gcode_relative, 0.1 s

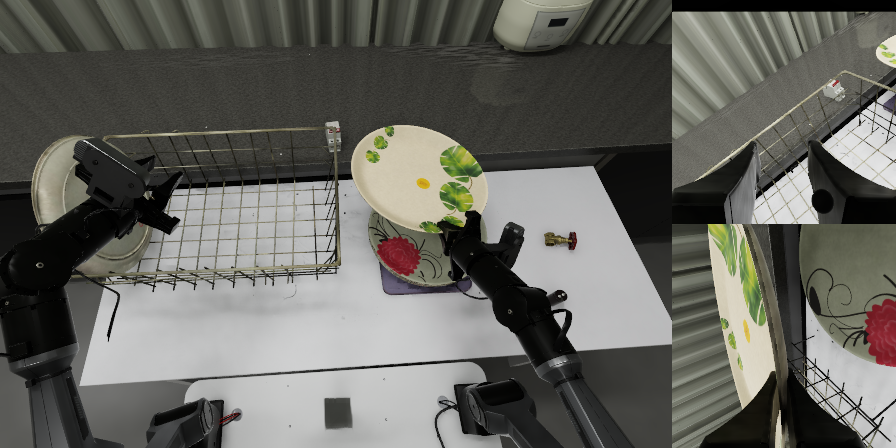R 312 -227 244, 86 22 -47, -49 8 -87, 3. L 341 253 429, 87 -33 -38, -47 -78 -41, 38. Camera 4 5 865, 47 -3 -88, -6 -100 0

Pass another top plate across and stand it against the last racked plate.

T1 G91 G1 X4.6 Y10.2 Z8.7 A-0.2 B-0.2 C2.3 S0.3
T2 G91 G1 X-2.7 Y-10.8 Z-2.0 A1.9 B-0.5 C-1.6 S40.8
